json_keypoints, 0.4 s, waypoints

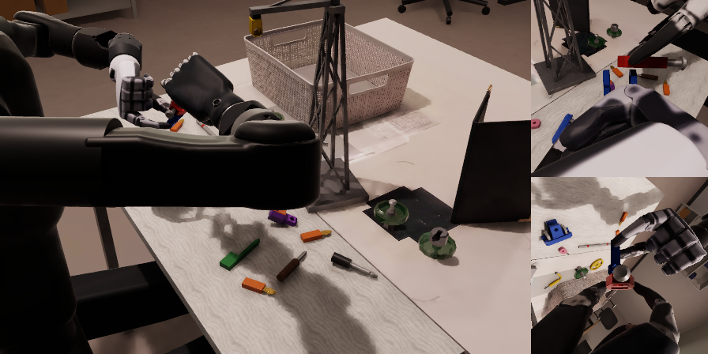R 331 38 233, 20 80 -57, -52 58 63, 30, tips 6 93 171, 8 145 179, -12 101 122, -23 102 121, -37 101 123. L 315 68 187, 55 -68 -49, -73 -67 11, 31, tips 29 107 163, 31 161 168, 30 111 106, 50 114 101, 65 118 97. Camera 47 -779 683, 39 72 -58, 88 -48 -1
{"right": {"points": [306.3, -57.3, 301.1, 343.8, 23.6, 217.0, 317.9, 52.8, 248.4], "thumb": [6.1, 92.6, 170.5], "index": [8.0, 144.7, 179.1], "middle": [-12.3, 101.2, 122.1], "ring": [-23.1, 101.7, 121.4], "little": [-36.9, 101.0, 123.2]}, "left": {"points": [249.1, 148.7, 245.8, 296.4, 50.4, 189.7, 333.5, 84.6, 184.1], "thumb": [29.1, 106.9, 163.2], "index": [30.8, 161.4, 167.7], "middle": [30.1, 111.3, 106.4], "ring": [49.6, 114.1, 101.2], "little": [65.3, 117.7, 96.8]}}

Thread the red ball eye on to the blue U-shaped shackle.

{"right": {"points": [303.1, -58.3, 299.3, 340.0, 24.8, 218.5, 319.8, 48.1, 242.8], "thumb": [6.1, 92.2, 170.6], "middle": [-12.3, 101.2, 122.0]}, "left": {"points": [247.6, 148.6, 245.2, 300.6, 54.7, 189.1, 328.2, 80.5, 184.8], "thumb": [29.1, 105.4, 163.5], "index": [30.8, 161.7, 167.7]}}
